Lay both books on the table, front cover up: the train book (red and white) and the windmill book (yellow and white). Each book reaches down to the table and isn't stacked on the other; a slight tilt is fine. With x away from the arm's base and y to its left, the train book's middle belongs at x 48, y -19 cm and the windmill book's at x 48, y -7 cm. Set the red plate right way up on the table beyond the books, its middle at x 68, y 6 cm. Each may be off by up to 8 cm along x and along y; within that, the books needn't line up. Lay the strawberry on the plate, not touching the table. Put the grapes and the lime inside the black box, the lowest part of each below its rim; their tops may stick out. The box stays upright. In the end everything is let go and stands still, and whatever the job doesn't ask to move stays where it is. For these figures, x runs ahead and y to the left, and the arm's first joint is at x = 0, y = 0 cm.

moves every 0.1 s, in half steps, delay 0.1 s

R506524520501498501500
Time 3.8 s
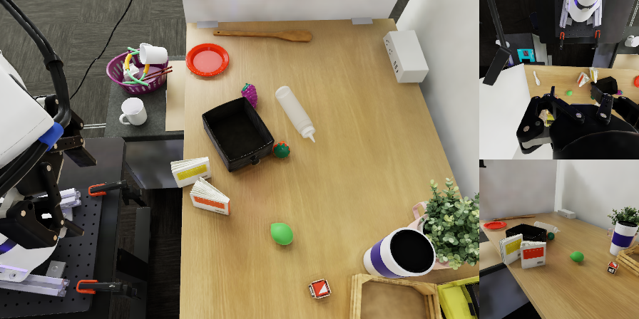C564 R451591278511599491494509599088e325541285

R511550538502496504500
R522588567503492506491
R531614593504490504491
R535634608506490506487
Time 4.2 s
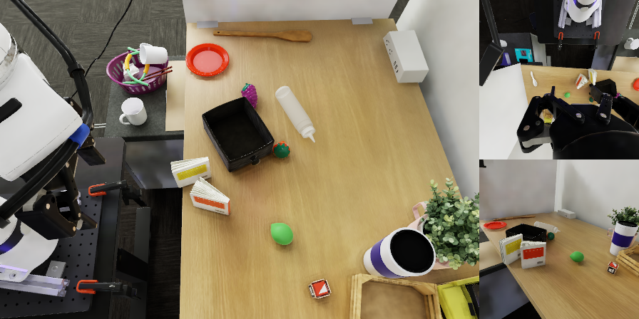C564 R452598283509599492490509599083e327539285

R536642614507490507494
R536644614507490507489
R537644615507490507494
R537644615507490507489
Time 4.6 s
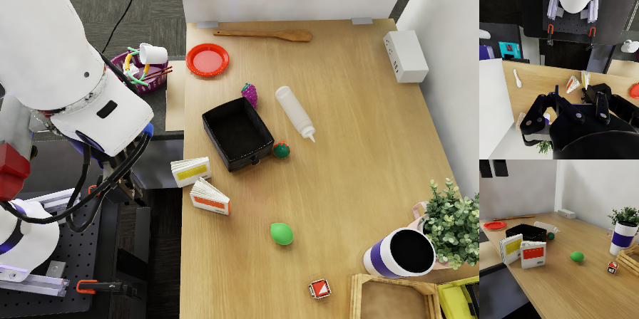C564 R457619299506600494483507598069e336534284

R539646616507490510494
R537644612507490510489
R537644609507490510495
R534630592506492508493
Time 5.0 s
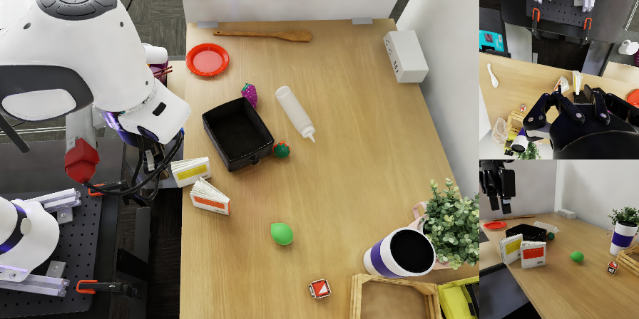C564 R462640315503600497476504597057e354527286

R529614577506496506500
R526580554504500504500
R519552538
R516524524
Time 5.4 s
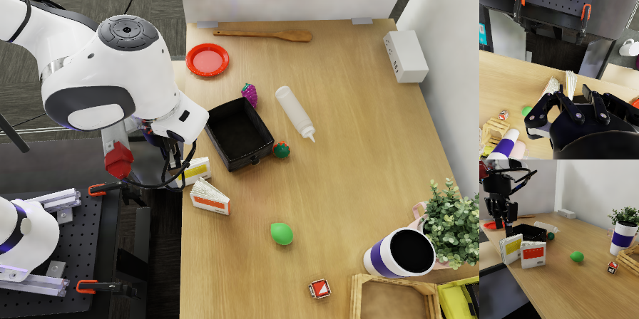C564 R464657324500600498472502596052e373524291

R513506518
R510496515
R509494514
R507494513
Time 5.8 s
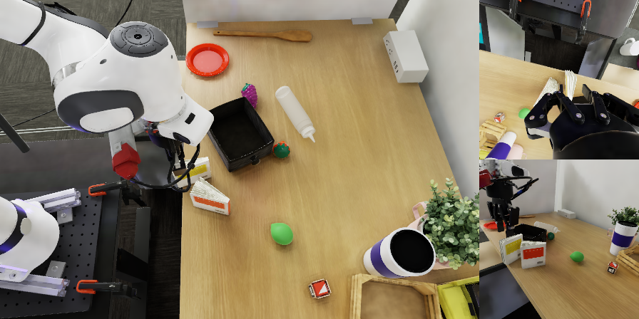C564 R465660325499600499472501596052e377524292

R505496513
R503498508
R502500504
hold
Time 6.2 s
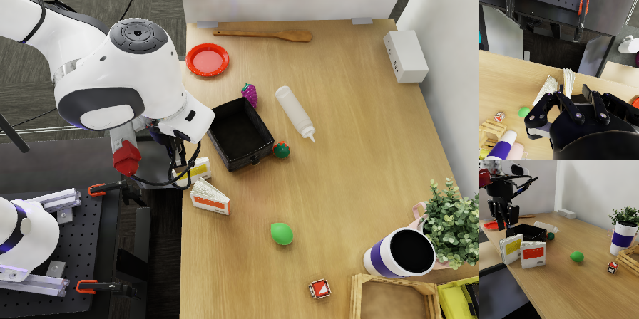C564 R466659327500600500473500596052e377524292

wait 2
R501514499501498501500
R504526498
R504542498
R503554497500496500500
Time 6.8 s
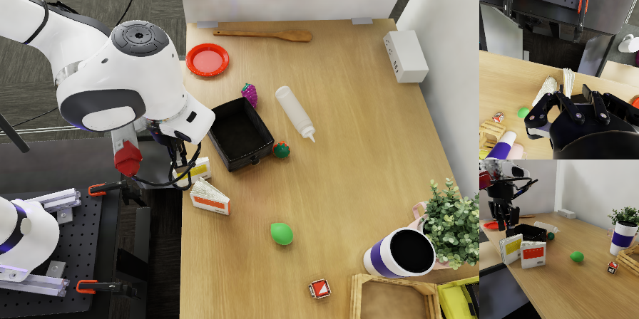C564 R466660327500600500473500596052e379524293

R501558496
R498558493
R497552492
R498544490
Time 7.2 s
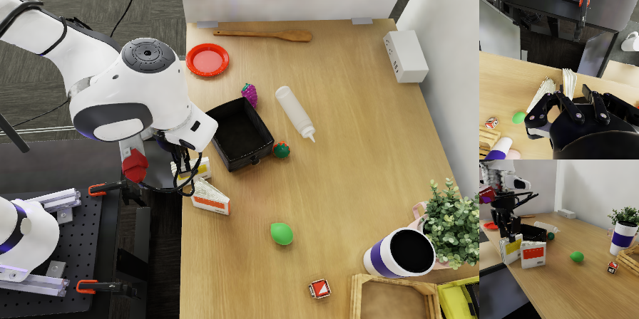C564 R467668328500600501474499596052e386525294

R497532489
R497524489
R498516487496496499460
R498512487496496499460
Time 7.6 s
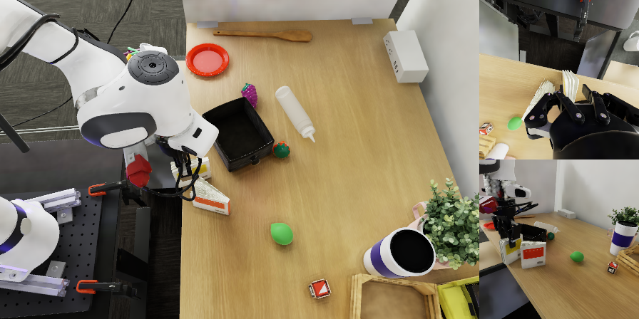C564 R467673328499600502474498596051e391526296

R498508487496496499460
R500504486496496499461
R500502486496496499471
R501500487497496497477
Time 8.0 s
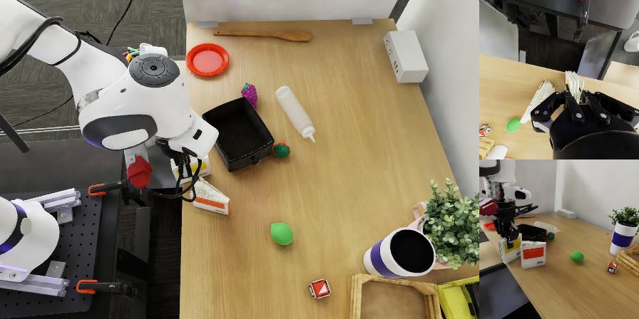C564 R467674328499600501473498596023e392526296

R501474487497498497477
R500448489499498499477
R498416490
R494390492
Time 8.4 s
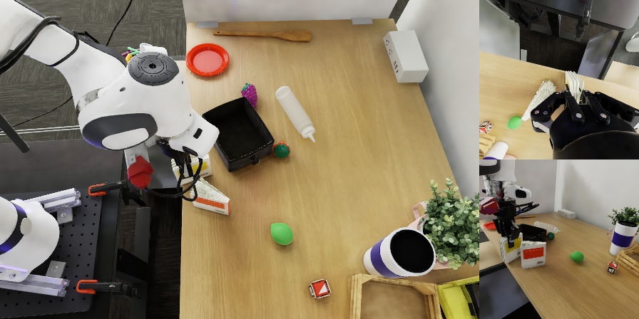C564 R468673328500600501472499596023e390526295

R493394493
R490408493
R487440496
R486464498
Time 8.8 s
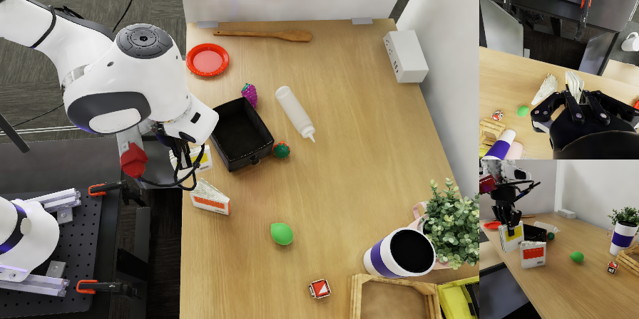C564 R469660327502600499472501596023e381524293

R486480498
R487486499503498506490
R487488499
R487488499
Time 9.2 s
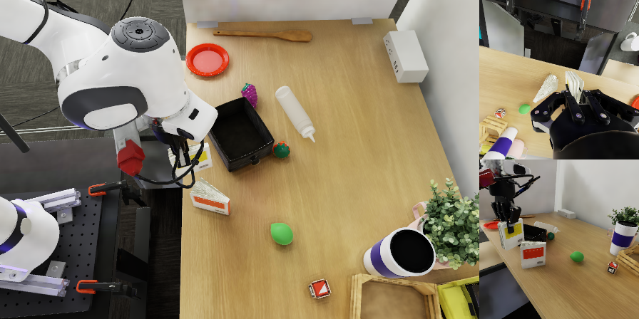C564 R468659327502600499472501596023e378524292

R489486500
R494488500
R497490500
R499496501
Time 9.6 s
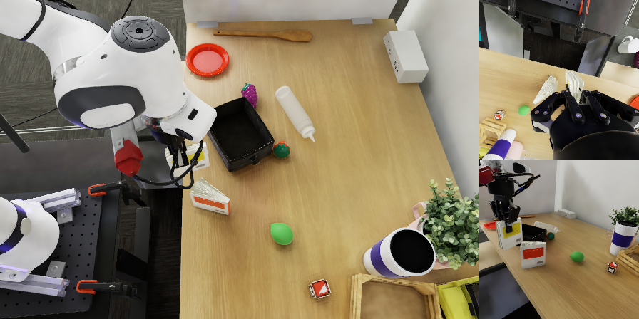C564 R467657326500600500472500596023e376524292

hold
R500504503
R500504503
R500504503
R500504503
R500504503
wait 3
R511480480507506501490
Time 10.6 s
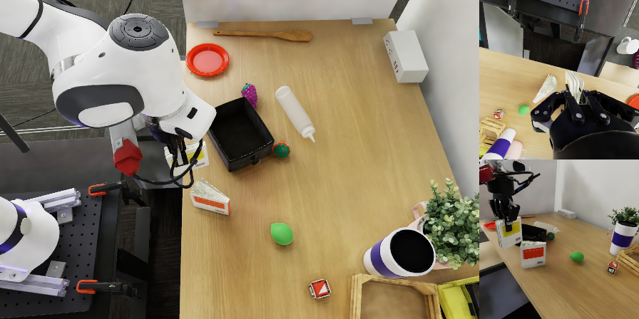C564 R467657327500600501471499596023e376524291

R524458460517508502490
R543430425530512503490
R558410398541514503490
R571414372547516503490
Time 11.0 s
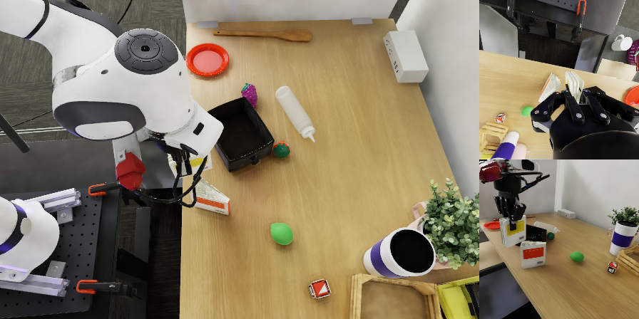C564 R470652321498599511476489597023e375524289

R580428358548518504490
R585458349548518507490
R591484349548518510490
R587530367548516513490
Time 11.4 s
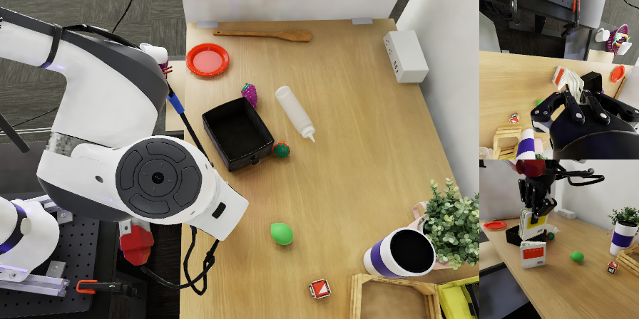C564 R480641300498593537487463592023e377524283

R583568386549514516490
R564618423544512517490
R550652451540510519490
R533664474533506517490
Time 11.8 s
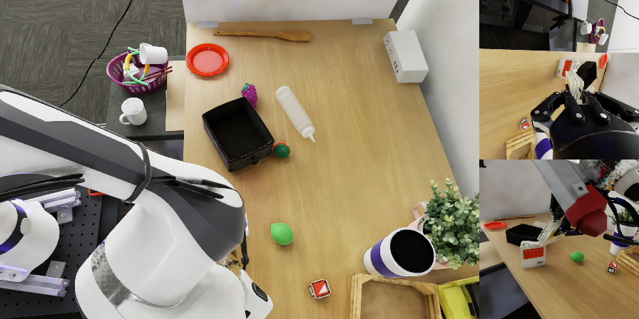C564 R489648284498579561498439579024e398528282

R522660485524504515490
R517630491516500509490
R515600495510500507490
R514564497506498503490
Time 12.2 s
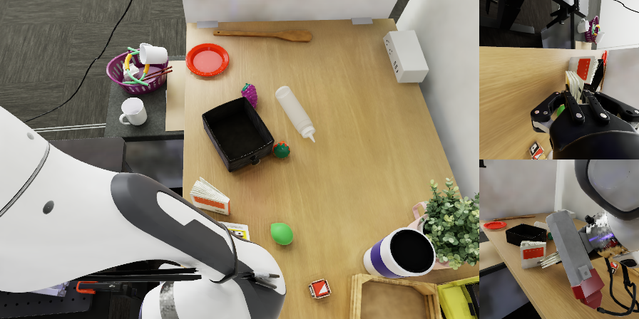C564 R491671282495571571504430571024e421538281

R513538495
R510520495
R507512496
R504508496
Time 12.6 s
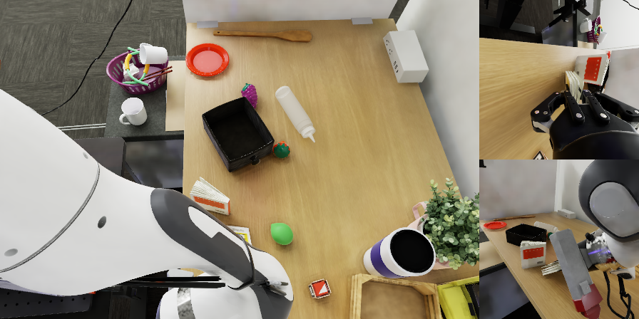C564 R492677282494570571504429570024e427543280

R503508497
R503508497503502503540
R501510499503502503540
R501512496501502501540
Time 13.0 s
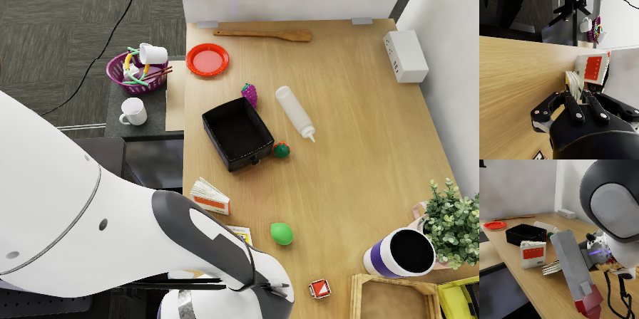C564 R492677282494570571504429570028e427543280

R500514497501502501540
R500518497501500501540
R501520496500500500537
R501522496500500500527
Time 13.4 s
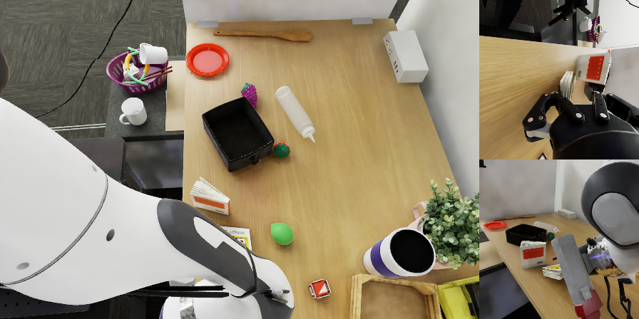C564 R492680282495569572505428569065e429545279

R501524493500500500519
R502520483500500500509
R505516474
R505510466
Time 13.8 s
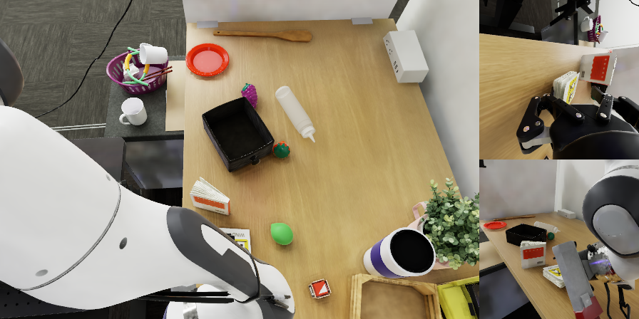C564 R492683280494569572505428569088e431547278

R503504459
R502502463
R499500469
R497500480
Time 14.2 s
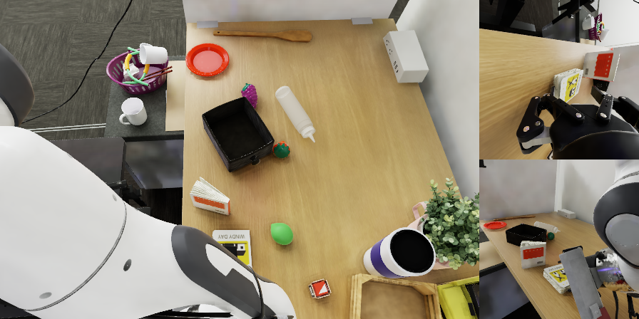C564 R494684275496568573506427568088e432548276

R494500489497496503500
R490500493496494502500
R489500495497494503500
R489500495497494503500
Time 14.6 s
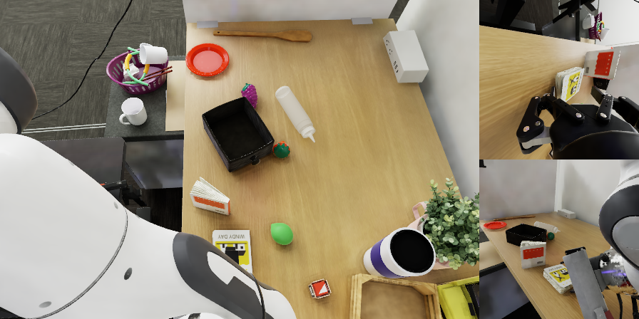C564 R494683274497568573506427568088e433549275

R489500495497494503500
R489502495497496503500
R491500495
R494500497
R496500499
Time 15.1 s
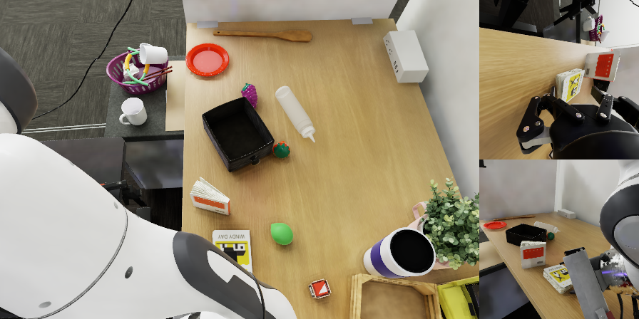C564 R493684273495569573505428569088e433549275

hold
hold
hold
R500478503
R500454500497500500500
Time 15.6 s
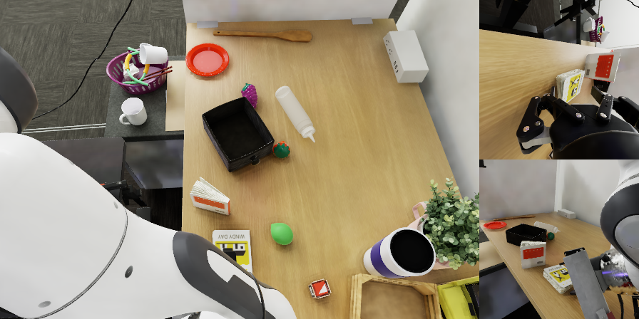C564 R493684273494569572505428569088e432549275

R499424521496498499500
R498396545494498497500
R494380591493496496493
R484378628491494495493
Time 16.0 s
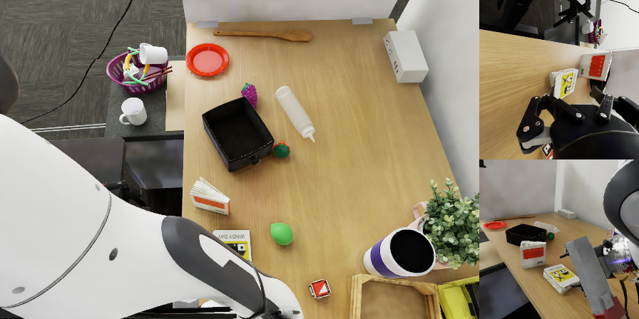C564 R494676276493570571502429570088e428545277

R476382653489492495489
R472390663486492492495
R471406668484492491491
R471416665484492491500
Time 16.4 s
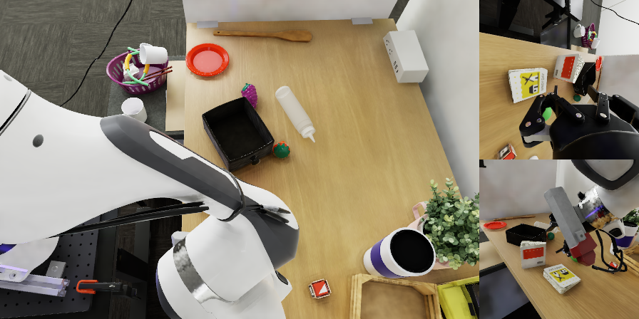C564 R494659298488572568496431572075e415534285

R471440665484492491491
R472460666484494491495
R475480669484494491491
R478494672487492490495
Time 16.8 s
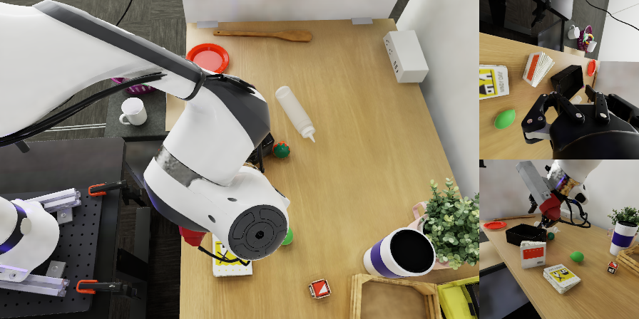C564 R491650325486577563488436576066e403529290

R481498675487492490490
R486500674488494492495
R492498677490494490491
R501498680491494492500
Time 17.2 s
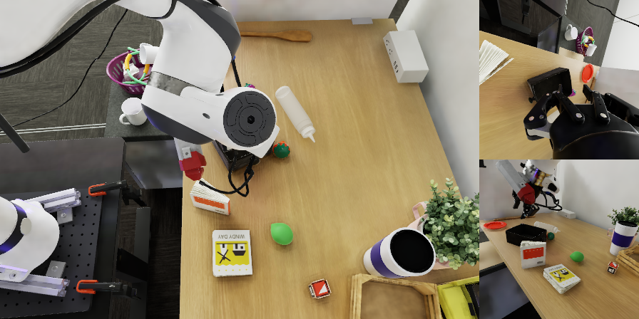C564 R486649353483581556480442579056e401528296

R506508679491494492490
R509520677490494493495
R512550665489492495490
R513576655489492495495
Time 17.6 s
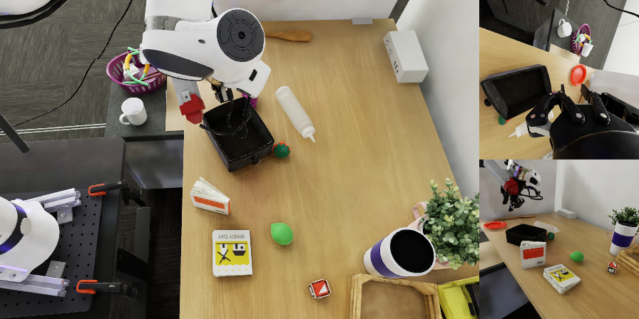C564 R483649380482584551473446579046e404531304

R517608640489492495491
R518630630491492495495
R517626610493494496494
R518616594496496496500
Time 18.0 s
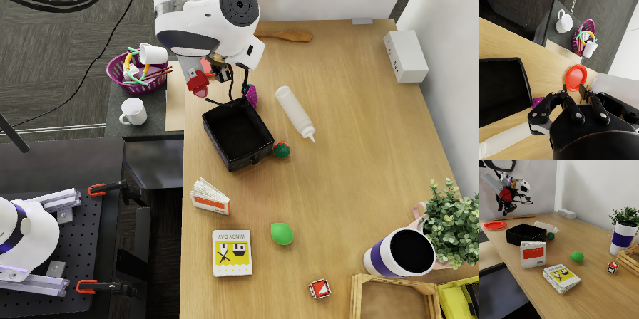C564 R481663400479587545466451580037e413539316

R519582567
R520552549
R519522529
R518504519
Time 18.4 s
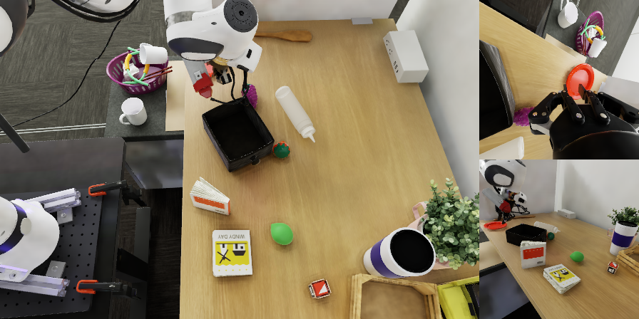C564 R481677409478588542463453580035e420548324

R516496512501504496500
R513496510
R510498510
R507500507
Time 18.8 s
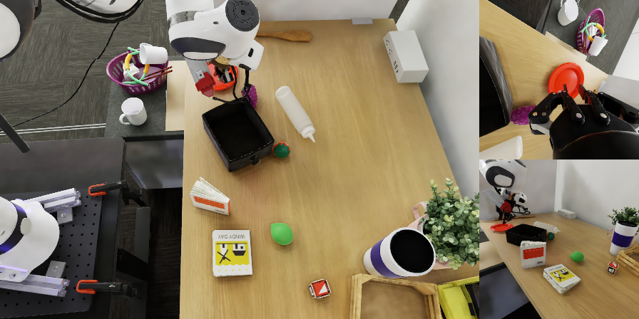C564 R482677411479588542463453580035e421549325

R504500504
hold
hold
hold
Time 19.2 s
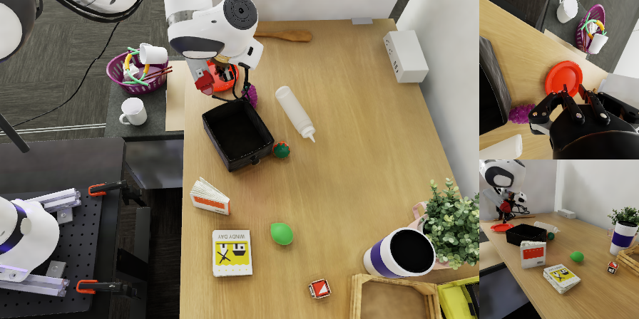C564 R483677411481588543464453580035e421549325

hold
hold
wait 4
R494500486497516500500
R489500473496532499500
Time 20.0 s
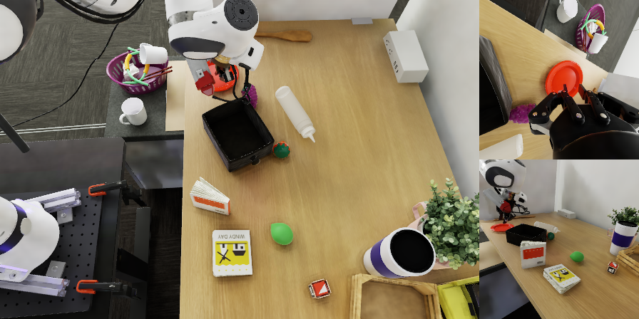C564 R483677411481588543464453581035e421549324

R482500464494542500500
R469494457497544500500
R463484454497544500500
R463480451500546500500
